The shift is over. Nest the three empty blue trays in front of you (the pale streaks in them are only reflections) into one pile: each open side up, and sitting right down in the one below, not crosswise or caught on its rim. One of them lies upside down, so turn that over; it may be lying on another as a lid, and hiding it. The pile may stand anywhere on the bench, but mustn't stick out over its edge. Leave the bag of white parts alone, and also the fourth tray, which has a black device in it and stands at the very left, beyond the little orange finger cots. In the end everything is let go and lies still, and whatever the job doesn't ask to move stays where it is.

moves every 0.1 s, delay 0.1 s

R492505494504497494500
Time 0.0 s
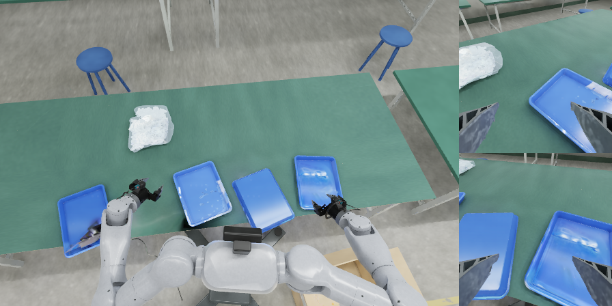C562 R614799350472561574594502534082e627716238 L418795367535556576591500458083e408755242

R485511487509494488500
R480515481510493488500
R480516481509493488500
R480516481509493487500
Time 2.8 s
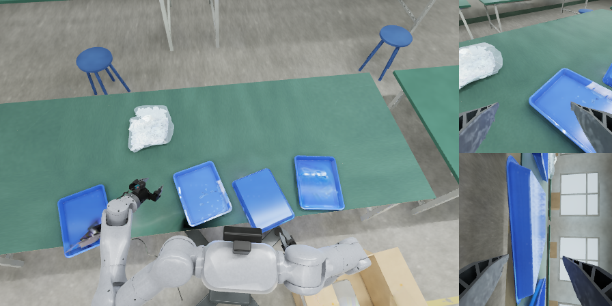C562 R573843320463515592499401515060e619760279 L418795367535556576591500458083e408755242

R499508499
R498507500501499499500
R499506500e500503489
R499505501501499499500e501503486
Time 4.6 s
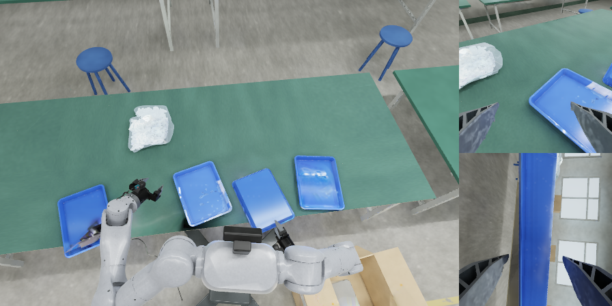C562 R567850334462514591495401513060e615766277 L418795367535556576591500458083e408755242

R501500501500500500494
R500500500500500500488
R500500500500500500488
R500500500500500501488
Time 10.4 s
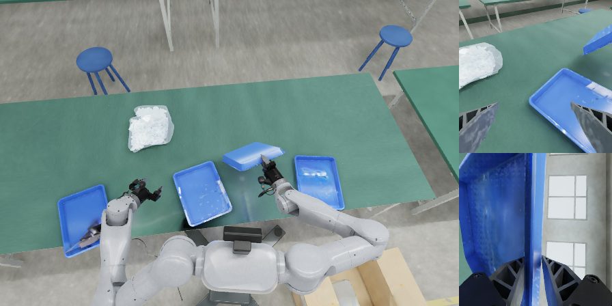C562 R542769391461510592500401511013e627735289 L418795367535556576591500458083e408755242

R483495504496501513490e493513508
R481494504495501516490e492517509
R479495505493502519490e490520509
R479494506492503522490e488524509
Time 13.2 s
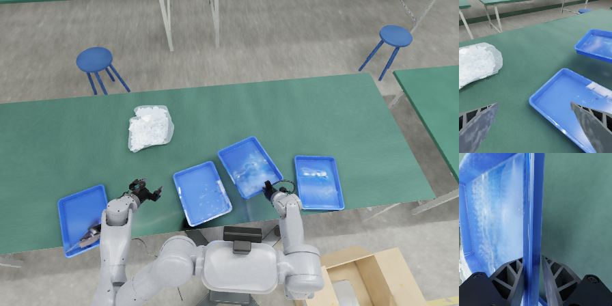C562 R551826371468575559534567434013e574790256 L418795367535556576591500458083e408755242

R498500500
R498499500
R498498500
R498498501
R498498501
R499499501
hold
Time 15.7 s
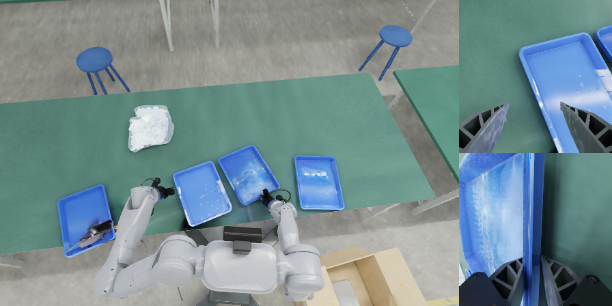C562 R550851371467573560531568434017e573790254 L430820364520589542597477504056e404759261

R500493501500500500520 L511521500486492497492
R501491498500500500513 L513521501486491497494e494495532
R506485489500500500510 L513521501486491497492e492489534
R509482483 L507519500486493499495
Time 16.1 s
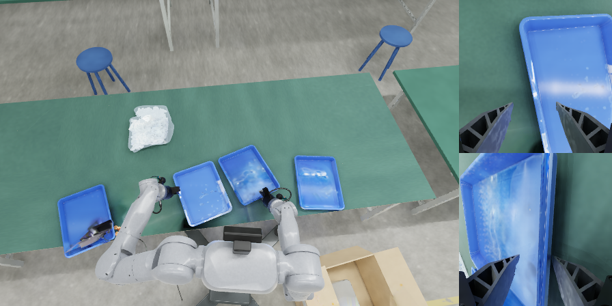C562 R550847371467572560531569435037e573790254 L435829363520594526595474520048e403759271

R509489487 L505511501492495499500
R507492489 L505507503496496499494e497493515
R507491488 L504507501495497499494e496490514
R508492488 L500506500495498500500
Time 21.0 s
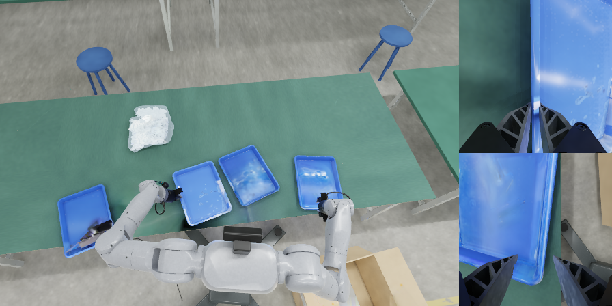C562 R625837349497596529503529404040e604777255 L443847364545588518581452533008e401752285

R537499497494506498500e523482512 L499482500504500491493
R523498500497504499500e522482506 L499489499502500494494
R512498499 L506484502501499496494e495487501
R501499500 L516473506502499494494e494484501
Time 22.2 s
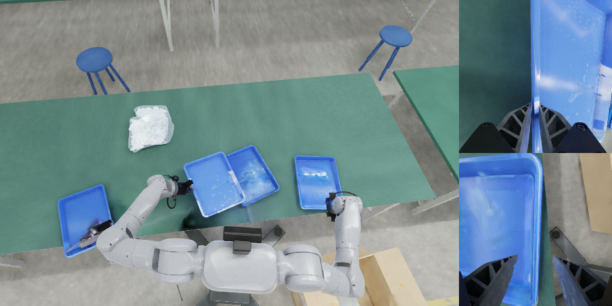C562 R635838348500597523498523403040e613769258 L463835372554580524574440532007e402753289

R504499498 L540494515
R500500500 L539494515501499498494
L539495515
L540495514
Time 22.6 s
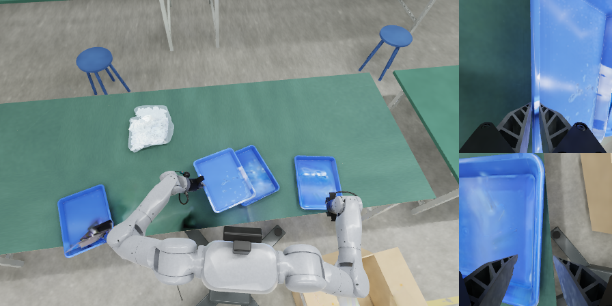C562 R635837348500597523498523403040e616766258 L477834377554580525573440533007e408760294

Re508490500 L539494514
Re509489500 L538494515500499499494
R502500498 L538495515
L537494513
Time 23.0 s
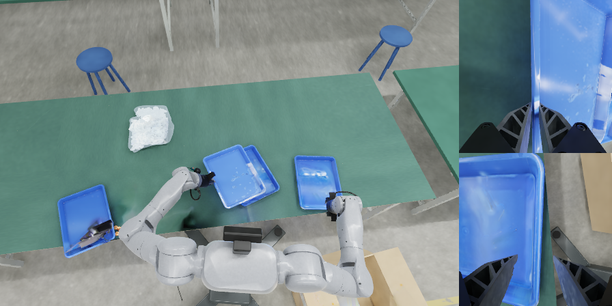C562 R635837348500597523498523403040e617764257 L490834382554580526573441534007e416766300

L525495509
L520496507
L518498507500499499494
Re506492501 L520496507
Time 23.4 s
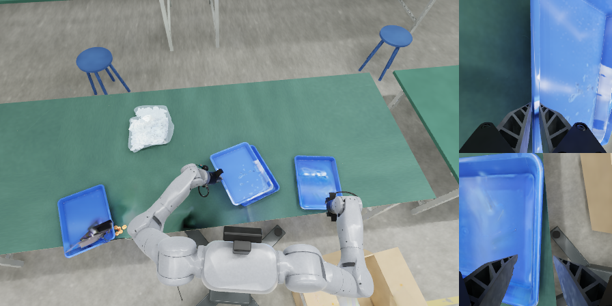C562 R635838348500597523498523403040e618764257 L500833386554580526572440535007e422769305

Re506492501 L516496506
R502499499 L513496505e510506504
L511497504e509505502
L510497503
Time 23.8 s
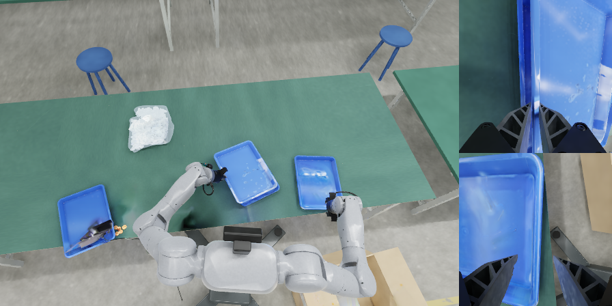C562 R635837348500597523498523403040e619762257 L505833388554580526572440535007e426770307

L508499502
L508498503
L508497503
L508497503
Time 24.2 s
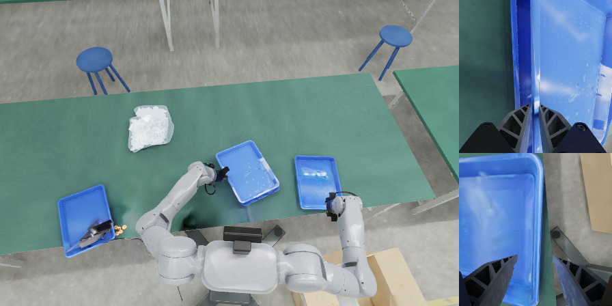C562 R635837348500597523498523403040e619762257 L507833389554580526572440535007e428771307

Re504495501 L506497502
Re504495501 L505497501
L503497501
L503497501
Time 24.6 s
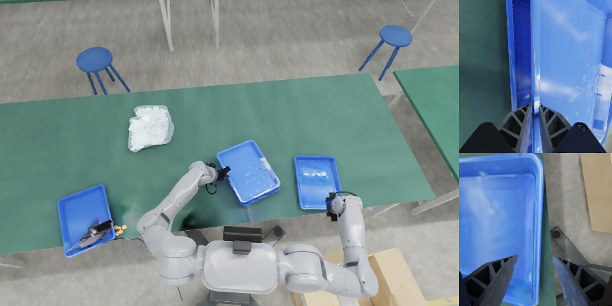C562 R635837348500597523498523403040e620761257 L508833389554580526572440535007e429772308

L503498501
L503498501
L502498500
L501498500
hold
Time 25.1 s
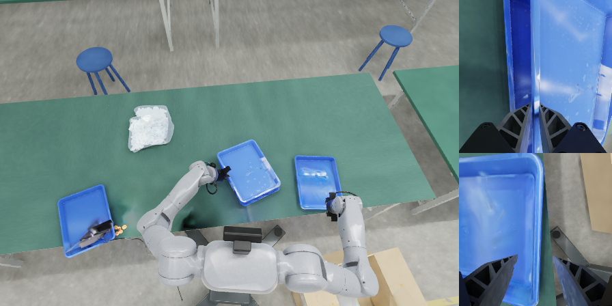C562 R635837348500597523498523403040e620760257 L509832389555580526572439535007e429772308

hold
hold
R500501499 L501511501500499502494
R500502499 L503522501499499504494
L505525499498500503494
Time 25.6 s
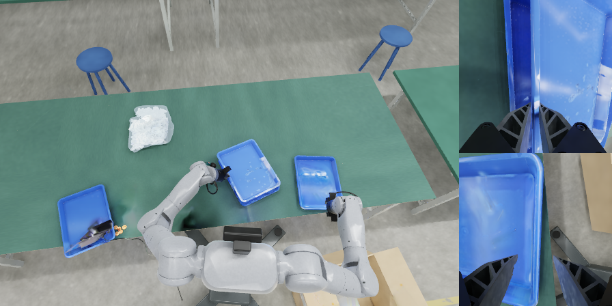C562 R635838348500597523498523403040e620760257 L509835390553581527572441536007e430772309

L505521500499500502494
L503516501
L503513500
L502508501
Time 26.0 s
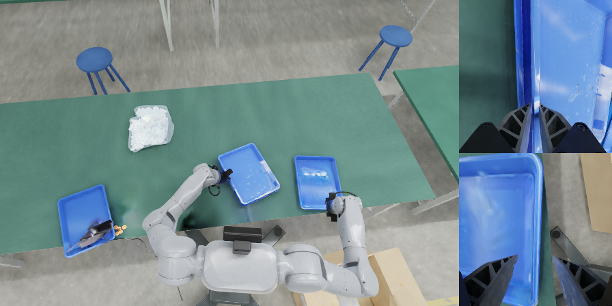C562 R635838348500597523498523403040e620760257 L510843390551582526574443536007e434773310

L501505500
L500502500500500500514
L501500500
L501500500500500500507
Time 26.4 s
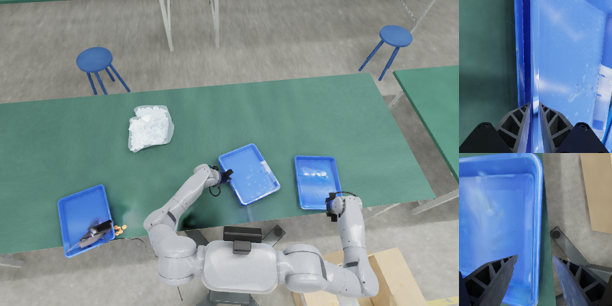C562 R635838348500597523498523403040e620760257 L511844390551582526573443536019e435774310

L500499500
L498495499500500500506
L496490498500500500507
L489484494500500500509
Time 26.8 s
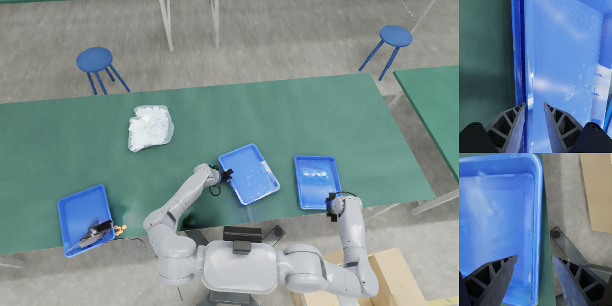C562 R635838348500597523498523403040e620760257 L511842390552582526573442536022e434773310

L485481492500500500506
L488487494
L490491495499500501510
L490491494499500501509
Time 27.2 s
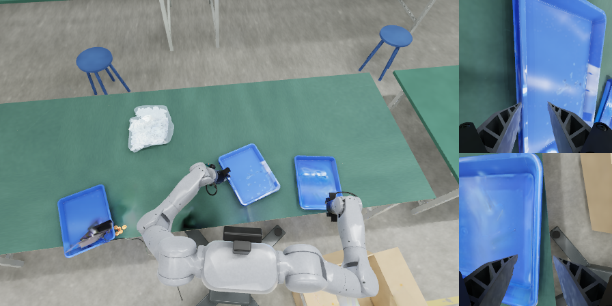C562 R635838348500597523498523403040e620760257 L507835388552581526573442536032e429772308

L489490496500500501505e494500493
L491493495e496502493
L494496495
L494497496
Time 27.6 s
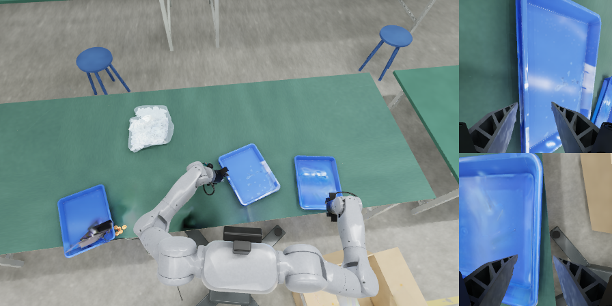C562 R635838348500597523498523403040e620760257 L504830387552581526573442536038e426771306

L494498497
L495499497
Re503496500 L495499496
Re503496500 L495499496
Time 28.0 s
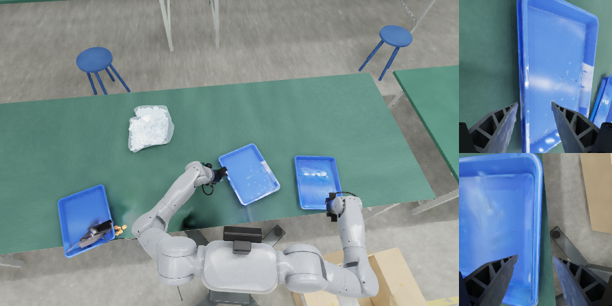C562 R634838348500597523498523403040e620760257 L503828386552581526573442535038e425771305

R502499499 L495499497
L497501498
L497502498
L498503498
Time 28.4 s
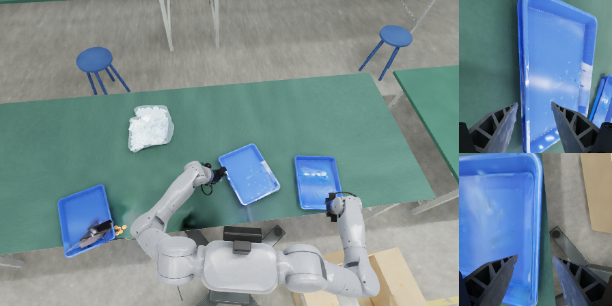C562 R635838348500597523498523403040e621760257 L502827386552581526573442535038e424770305

L498503498
L498503498
L498503498
L498502499
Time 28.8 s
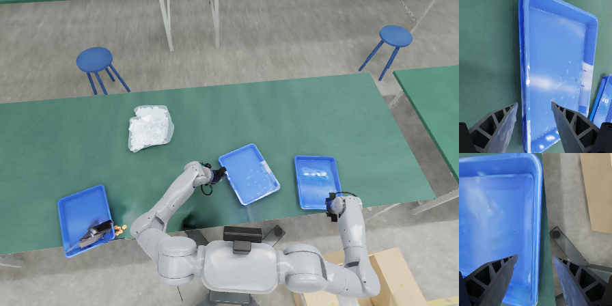C562 R635838348500597523498523403040e621759257 L502827385552581526573442536038e424770304

hold
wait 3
R500508502 L488491498503502502500
R500516504 L477481495507504505500
R499520505 L471476495509504506500
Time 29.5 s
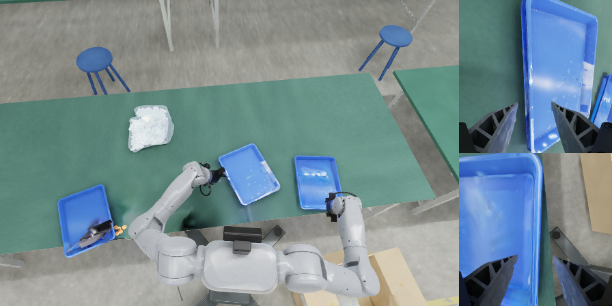C562 R635840348501597523498523403040e620760258 L499825385551582527575443533038e421769303

R499514504 L482485495506503504500
R498512503 L481487495507503504500
R499513504 L475484493509505505500
R498515504 L469481493509505506500
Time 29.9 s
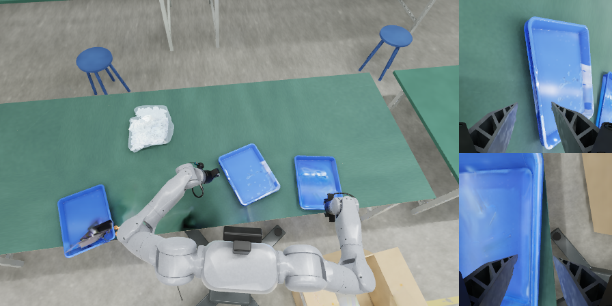C562 R636846349501597523498523403040e619763260 L490818383547582534580445522038e413763298

R498512504 L468484492509505507500
R498510503 L466488491510506507500
R499508503 L468491491509505506500
R499505502500500501461 L468493491509505507500e482474477
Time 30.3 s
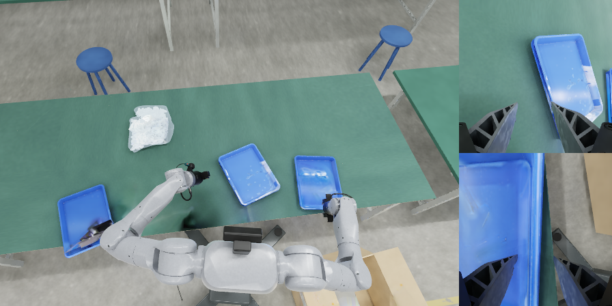C562 R636850350500597523498523403040e617765262 L477812380543580542586450508038e403753290

R498502501500500500461 L466493491510506507500e482468477
R498500501500500500476 L469495490509505506500
R498497500506499500492 L466495490509505508500
R499493500512499500492 L466494489510506508500
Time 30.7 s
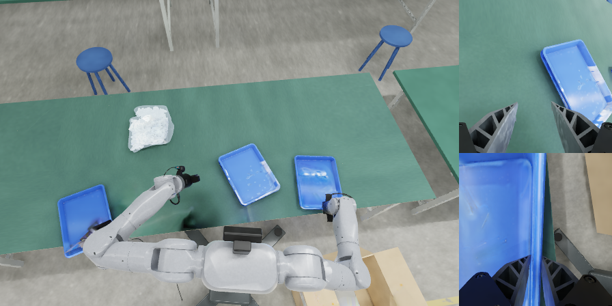C562 R635850351500597525498525403009e617765262 L464808378539576551590457495038e396739283

R500493497511500500493 L467495490508505507500
R500490496510500500494 L467497488508505508500
R500484498511500500494 L465496489509506508500
R500483498510500500494 L467498488507506508500
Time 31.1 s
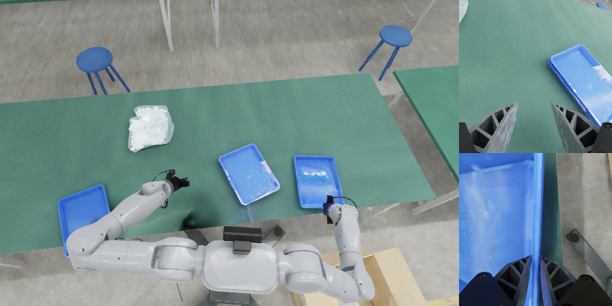C562 R635845352500590543498543410007e617763252 L450804375537570561593469480038e393715280

R497477499506499500494 L465497489508505508500
R493470501505499500495 L465495489509505508500
R494468504505499499495e498496487 L466496490508504507500
R482480504503497499495 L481498494504502504500
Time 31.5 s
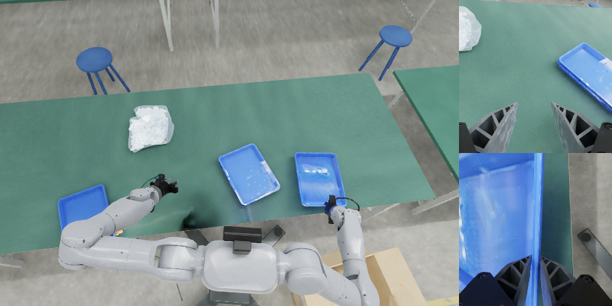C562 R634836352500587550499550413007e617760246 L438802372535566566593480471038e395701280

R469490506501495500495 L493500497e503493503
R465494506501494501495
R466494508501494500495
R464496508501494500495
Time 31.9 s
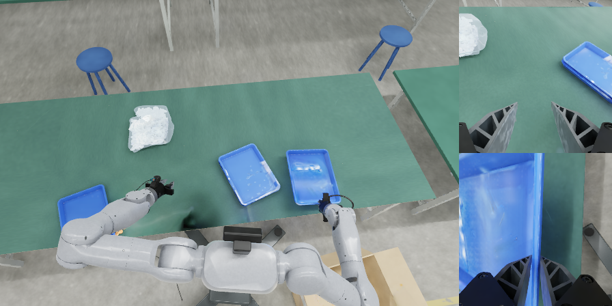C562 R621832354497586550505551414007e617761245 L434802371534566568594483469038e397698281

R462496509501494500495
R475497507501496500495
R474496507501496501495
R469496507500495500495
